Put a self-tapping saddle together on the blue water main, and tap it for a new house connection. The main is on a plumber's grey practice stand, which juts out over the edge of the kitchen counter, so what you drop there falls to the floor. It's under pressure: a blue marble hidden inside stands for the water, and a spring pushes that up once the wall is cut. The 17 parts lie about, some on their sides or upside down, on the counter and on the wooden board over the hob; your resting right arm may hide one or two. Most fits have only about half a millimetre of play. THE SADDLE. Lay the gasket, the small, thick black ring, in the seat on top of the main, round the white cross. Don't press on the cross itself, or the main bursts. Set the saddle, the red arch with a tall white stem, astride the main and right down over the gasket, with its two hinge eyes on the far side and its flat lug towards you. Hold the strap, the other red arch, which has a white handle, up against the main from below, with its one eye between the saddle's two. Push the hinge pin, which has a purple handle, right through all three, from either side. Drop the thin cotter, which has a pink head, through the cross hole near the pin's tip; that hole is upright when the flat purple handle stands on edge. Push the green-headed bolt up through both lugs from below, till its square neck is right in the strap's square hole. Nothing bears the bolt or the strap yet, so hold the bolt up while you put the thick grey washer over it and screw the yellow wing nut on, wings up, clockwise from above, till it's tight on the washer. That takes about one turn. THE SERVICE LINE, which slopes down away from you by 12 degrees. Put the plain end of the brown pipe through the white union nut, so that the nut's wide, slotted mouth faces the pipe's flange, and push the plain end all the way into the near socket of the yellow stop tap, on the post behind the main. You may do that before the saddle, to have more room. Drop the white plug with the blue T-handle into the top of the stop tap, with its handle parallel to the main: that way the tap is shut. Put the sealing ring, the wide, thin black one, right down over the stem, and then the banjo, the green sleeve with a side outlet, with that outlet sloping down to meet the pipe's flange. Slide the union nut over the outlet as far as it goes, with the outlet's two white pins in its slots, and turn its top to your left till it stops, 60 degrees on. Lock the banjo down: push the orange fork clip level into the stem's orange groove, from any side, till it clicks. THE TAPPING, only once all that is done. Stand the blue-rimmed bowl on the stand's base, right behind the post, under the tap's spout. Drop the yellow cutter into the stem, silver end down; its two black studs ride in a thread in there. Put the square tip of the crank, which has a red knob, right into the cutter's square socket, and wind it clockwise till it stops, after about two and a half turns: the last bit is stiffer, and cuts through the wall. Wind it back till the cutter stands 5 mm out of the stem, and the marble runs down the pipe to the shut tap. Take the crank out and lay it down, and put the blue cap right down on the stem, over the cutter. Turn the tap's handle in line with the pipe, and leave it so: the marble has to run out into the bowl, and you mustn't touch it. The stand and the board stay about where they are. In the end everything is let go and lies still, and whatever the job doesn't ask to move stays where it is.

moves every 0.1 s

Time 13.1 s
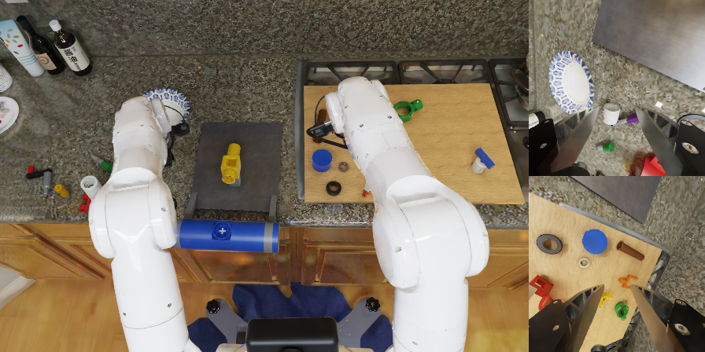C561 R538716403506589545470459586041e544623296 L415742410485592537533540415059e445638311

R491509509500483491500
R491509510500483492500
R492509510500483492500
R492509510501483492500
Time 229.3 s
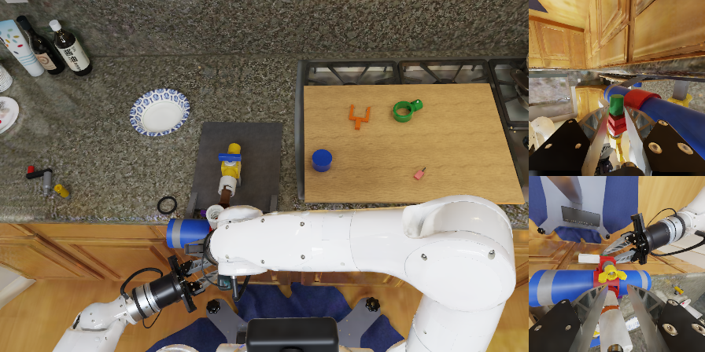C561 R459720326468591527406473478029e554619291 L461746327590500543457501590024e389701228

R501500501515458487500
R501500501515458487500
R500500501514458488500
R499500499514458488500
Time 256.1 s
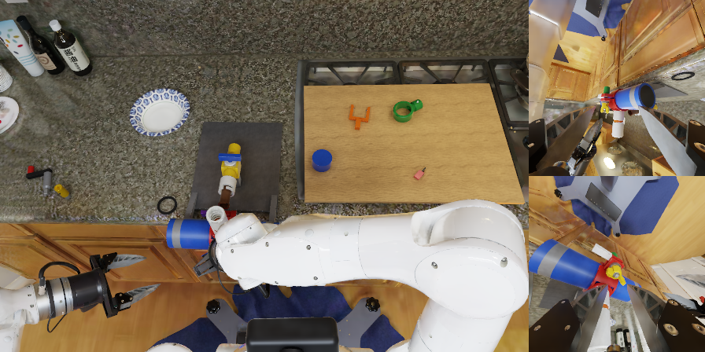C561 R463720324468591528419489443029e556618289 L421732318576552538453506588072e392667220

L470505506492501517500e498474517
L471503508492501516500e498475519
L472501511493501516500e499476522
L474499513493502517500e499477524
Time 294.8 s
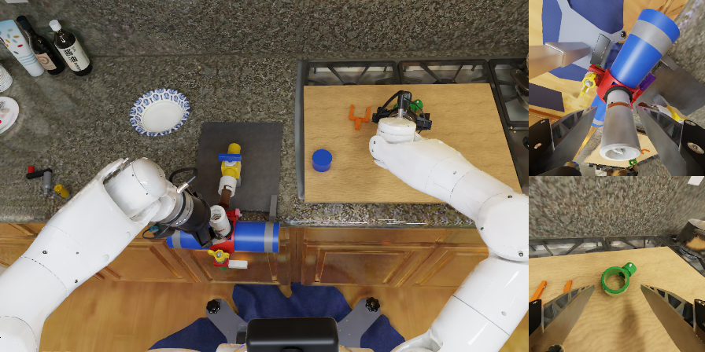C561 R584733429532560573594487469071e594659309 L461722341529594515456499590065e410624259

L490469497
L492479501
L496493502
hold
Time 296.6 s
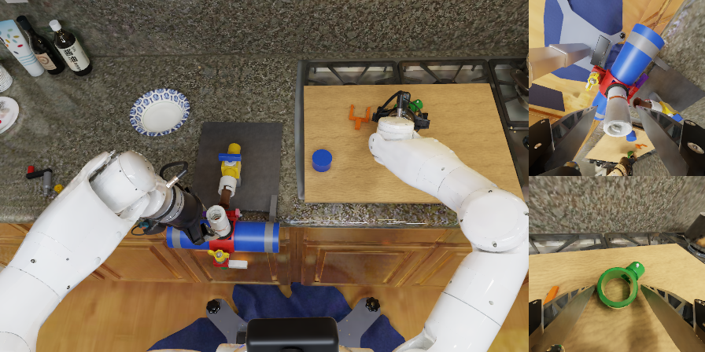C561 R586741435532560573594487469071e590665314 L459716341529594516456499590064e411624255

hold
hold
hold
hold
R500501499499501499460
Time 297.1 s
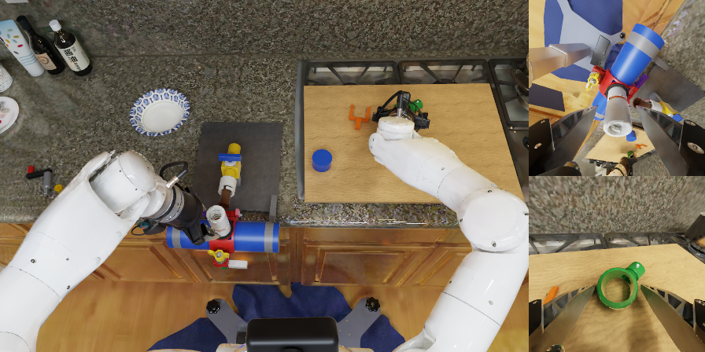C561 R586742435532560573594487469065e590665314 L459716341529594516456499590064e411624255

R500500499500501500460
R499500500500500500460
R500500500500500500460
R501500500500500500460
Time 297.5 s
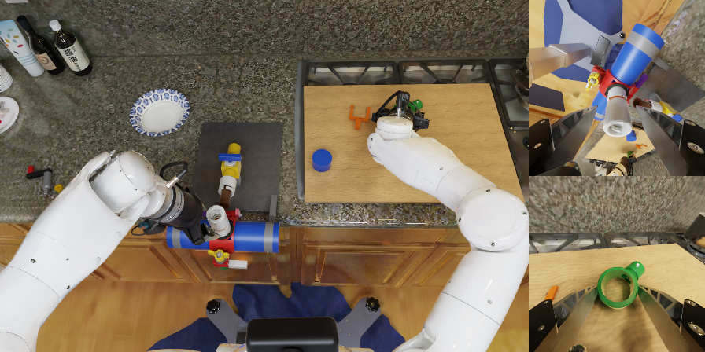C561 R586742435533560573594486469055e590665314 L459716341529594516456499590064e411624255

R501500500500500500460
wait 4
R500490500 L486497499501503500500
R500481500 L471493498503505501500
R500474500 L465491500504504500500
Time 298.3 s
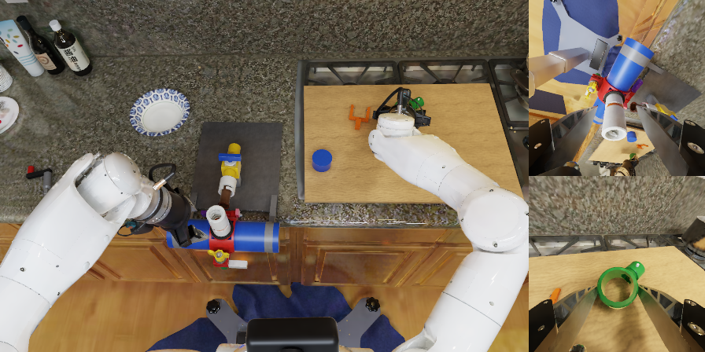C561 R586738435533561572594486469055e590663314 L451714340528595516461496592064e409625252

R499483500 L479494500503502499500
R492484496500498501490 L478494500503503500500
R486483490500497501490 L471493498503505500500
R483477489500496501490 L465491499504505500500
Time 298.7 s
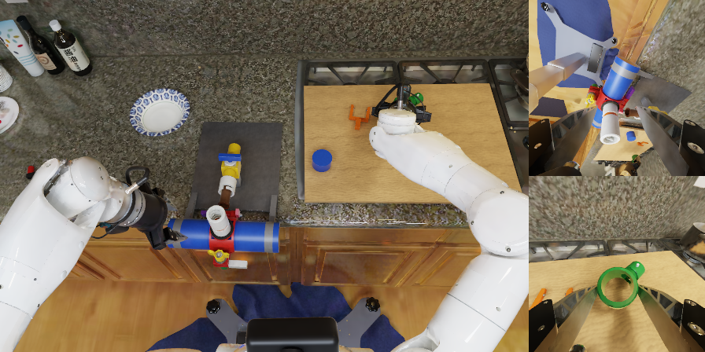C561 R583731433530561573595486472055e592659311 L440711339529594519467492594064e406629246

R488485493 L478495500503503500500
R485486490500497501490 L479494500503502500500
R478485483500495501490 L472493499503504500500
R471481481500493501490 L466491501504505500500
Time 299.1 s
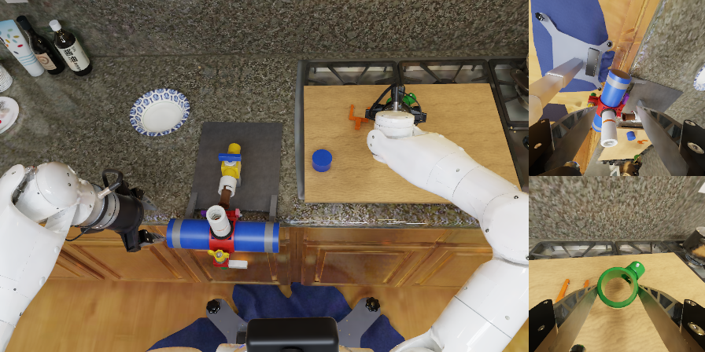C561 R576726427525562574597487478055e594655307 L430709338529593521473487595064e403631243

R481486488500495501490 L478494501502503499500
R482487488500496501490 L480493503502502499500
R478485483499495501490 L474492505503503500500
R471480481499493501490 L468490506504504501500
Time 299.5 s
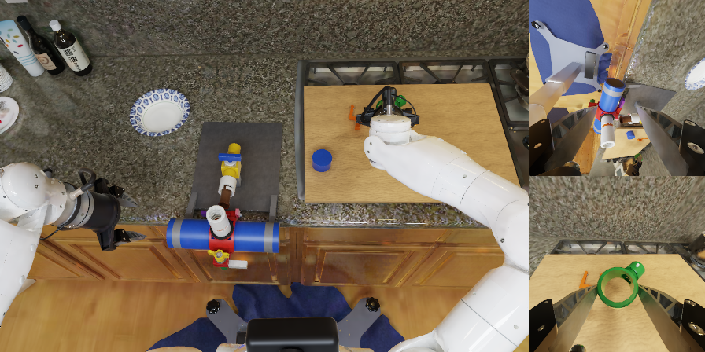C561 R567721421519563575598487486055e597652303 L419706339530593523478484596064e401633243

R481485488500496501490 L479493504502502500500
R482487488500496501490 L483492510502501500500e504494510
R477486483500494501490 L481490515e505491517
R471481481500493501490 L475488518501501500500
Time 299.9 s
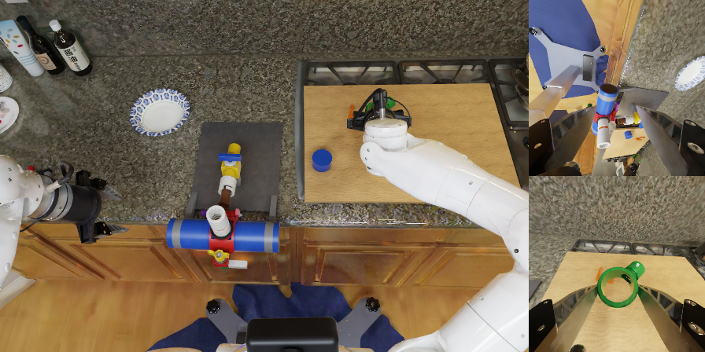C561 R559715415513564576599488493055e598649300 L411702343530592524480482596064e402632247

R481487487500496500490 L484492513
R481487487500496500490 L494496516500499500500
R476486483499494501490 L500498520498497500500e510489524
R470482480500493501490 L501499524498496499500e513488529
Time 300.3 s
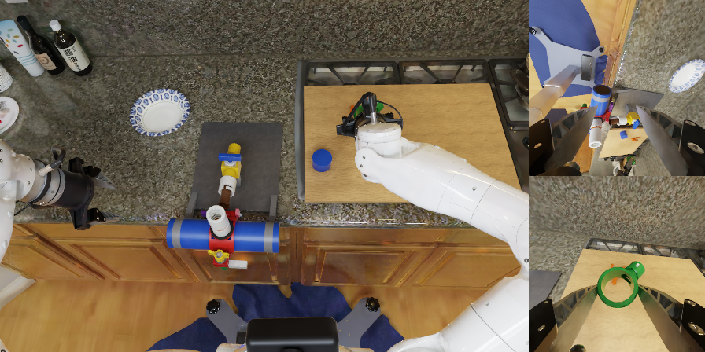C561 R550711408507565576599488500055e599646297 L408701349531592523477484596064e403631254

R482488488500496501490 L498500516
R481490487500495501490 L505506512497496500500
R476488483500494501490 L514510514495493499500
R468485479500493501490 L518514516494492499500
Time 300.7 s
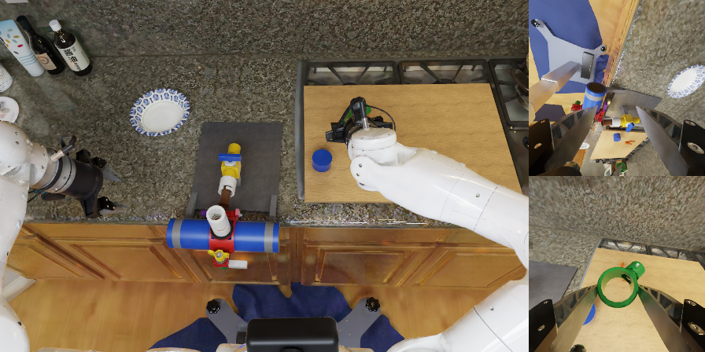C561 R542707402501566575599490508055e599644295 L411704355530593520469489595064e406628262

R480489487500496501490 L511509511496495499500
R480490487500495500490 L514511510496494499500
R475490482499494500490 L518515513495491499500e514493520
R469487478500493501490 L523519513493491499500e516494524
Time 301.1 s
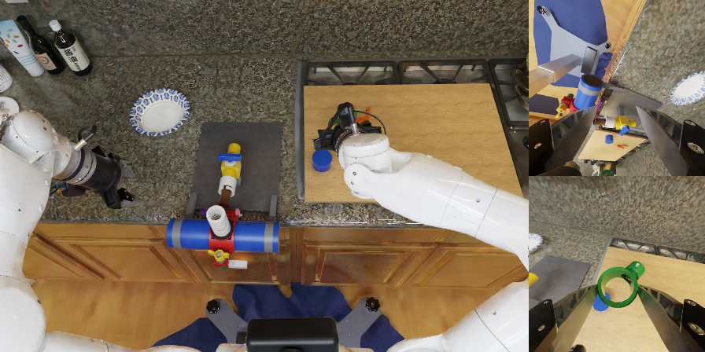C561 R533703395495567574598491515055e599641293 L418709360529594517459496591064e410626269

R480490486500496500490 L513513507495495500500
R480492486500496500490 L505505503
R474491482500494501490 L501500502
R468490478500492501490 L501500502
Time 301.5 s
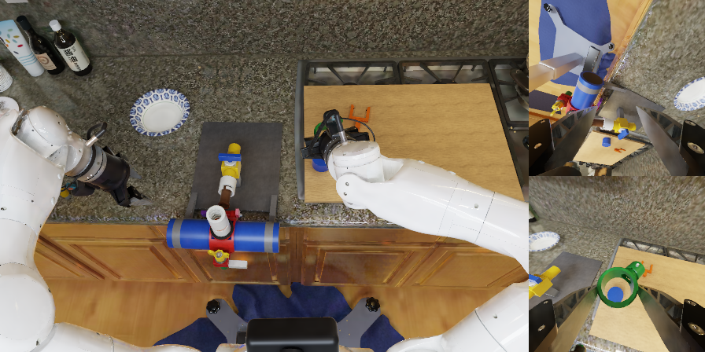C561 R524700388489567573597492522055e597639292 L419711361529595515456499590064e412626272

R479493486500495500490
R479494486500495500490
R474493481499494501490
R468492477499493501490
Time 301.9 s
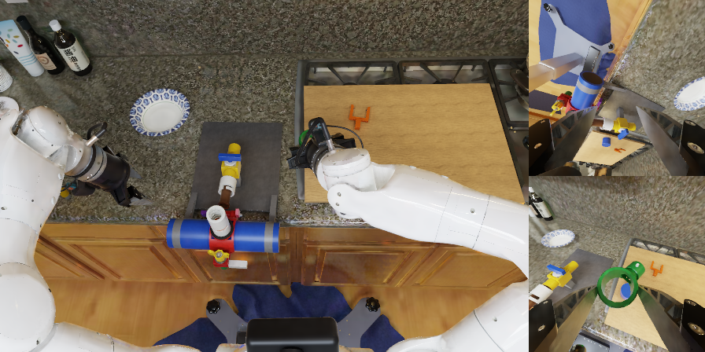C561 R514698382483568571595493529055e596637291 L420711361529595515456499590064e412626272

R479494486500495500490
R478495486500495500490
R473495481500494500490 Le505497501
R467495476500493501490 Le505497501
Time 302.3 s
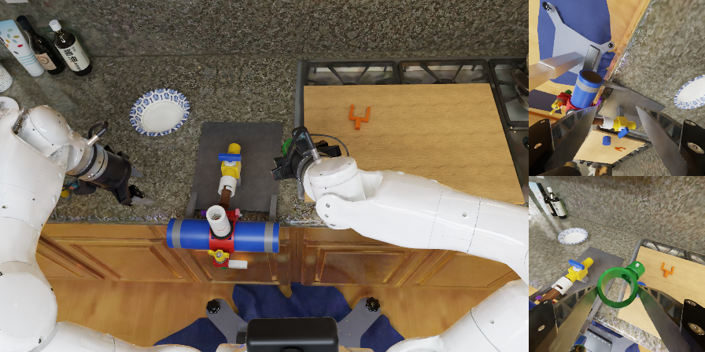C561 R505697375477569569593494536055e593634291 L420711361529594515457499590064e412626272

R479496485500495501490 L498501499
R480497485500495500490 L498501499
R474498481500494500490
R467498477500493501490
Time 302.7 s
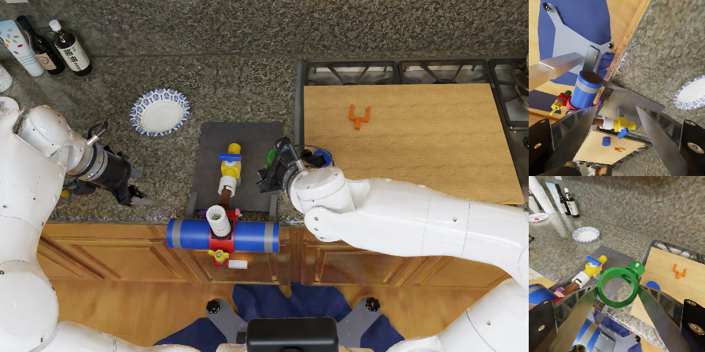C561 R496696368472569567590495543055e590632292 L420711361529595515456499590064e413625273

R479498485500495500490e495501506
R480499485500495500490e495502508
R474500481499494501490
R468501476499493501490
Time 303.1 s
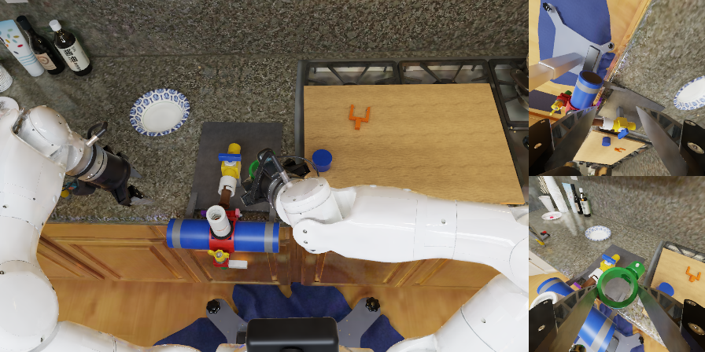C561 R486696361466569564587496550055e587631294 L420711361529595515456499590064e413625273

R479501484500496500490
R480502484499495500490
R474501481499494501490e490501510
R468502477499493501490e486502512
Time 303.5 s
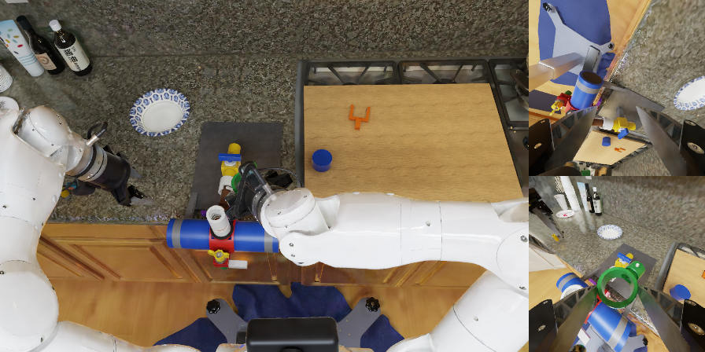C561 R477697354461570560583497556055e582630296 L420711361529595515456499590064e413625273

R479502484500496501490 Le505497501
R481501486500496500490 Le505497501
R481502485500495500490
R479502485499495500490e490505511
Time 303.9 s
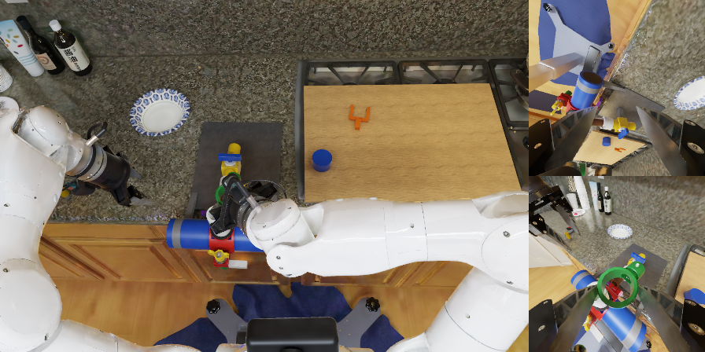C561 R469698348457570557579498561055e578630299 L420711361529595515456499590064e414625273

R483501488499496501490e492507512
R486500490500497501490
R490499493
R493503494500498500490
